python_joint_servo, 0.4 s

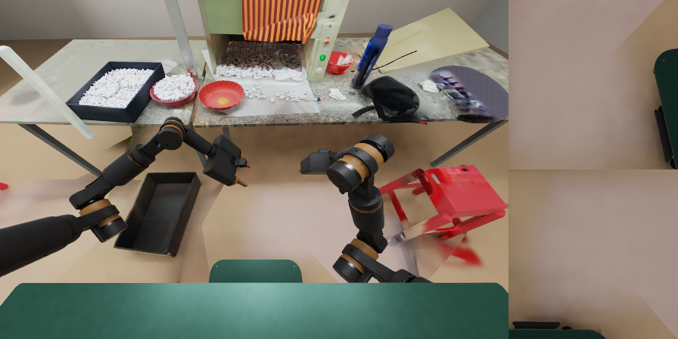R joints 140 -111 49 108 -9 -132 -141, 455 -202 131, 43 0 -90, 0 -100 0, 72. L joints -135 -86 145 -100 -55 78 31, 470 35 77, -9 -66 -74, -99 13 1, 72. Base. Head 0 57. Camera 147 2 610, 54 0 -84, 0 -100 -1
right.servo_j([2.447, -1.941, 0.859, 1.891, -0.154, -2.303, -2.460])
right.gripper.move(0.072)
left.servo_j([-2.355, -1.497, 2.538, -1.749, -0.959, 1.362, 0.541])
left.gripper.move(0.072)
base.move(0.000, 0.000, 0.000)
head.move(0.001, 1.001)

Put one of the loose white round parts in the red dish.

right.servo_j([2.452, -1.947, 0.856, 1.891, -0.155, -2.307, -2.458])
left.servo_j([-2.445, -1.647, 2.530, -1.612, -1.014, 1.440, 0.614])
base.move(0.000, 0.000, -0.001)
head.move(0.000, 0.999)
